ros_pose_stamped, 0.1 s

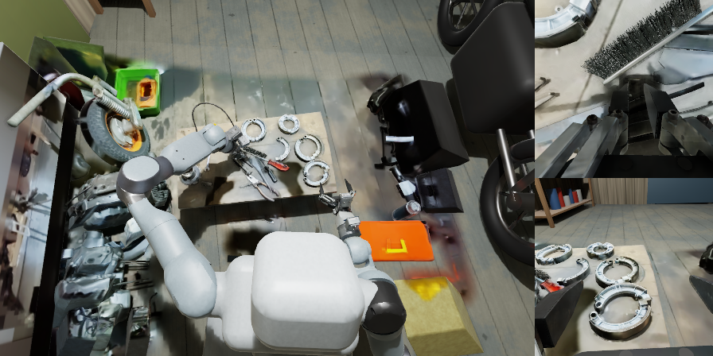R 422 -199 163, 96 16 -24, 17 -99 1, 101. L 588 183 18, 20 -31 -93, -84 -55 1, 16. Camera 39 56 1208, 34 1 -94, 4 -100 0
right_pose: {position: {x: 0.4219, y: -0.1995, z: 0.1629}, orientation: {x: -0.786, y: -0.068, z: -0.613, w: 0.050}}
right_gripper: {position: 0.1014}
left_pose: {position: {x: 0.5885, y: 0.1828, z: 0.0180}, orientation: {x: 0.865, y: -0.465, z: 0.164, w: 0.092}}
left_gripper: {position: 0.0159}

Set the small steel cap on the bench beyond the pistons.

left_pose: {position: {x: 0.5898, y: 0.1848, z: 0.0186}, orientation: {x: 0.865, y: -0.465, z: 0.165, w: 0.093}}
left_gripper: {position: 0.0000}
